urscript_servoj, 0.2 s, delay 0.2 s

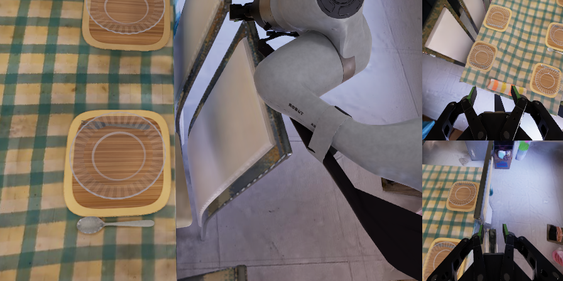R joints -36 50 39 -69 -46 145 25, 880 -542 274, 61 -12 -79, -21 -98 -1, 50. L joints 5 -63 7 -161 2 126 9, 348 446 392, 48 0 -88, 1 -100 1, 87. Camera 427 -166 859, 32 -28 -91, -39 -91 15
servoj([-0.6224, 0.8768, 0.6812, -1.2062, -0.8053, 2.5288, 0.4419]) # right
rq_move(109) # right
servoj([0.0845, -1.0943, 0.1174, -2.8023, 0.0268, 2.1925, 0.1570]) # left
rq_move(1) # left

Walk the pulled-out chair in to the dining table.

servoj([-0.5968, 0.8808, 0.6695, -1.1985, -0.7751, 2.5170, 0.4036]) # right
rq_move(110) # right
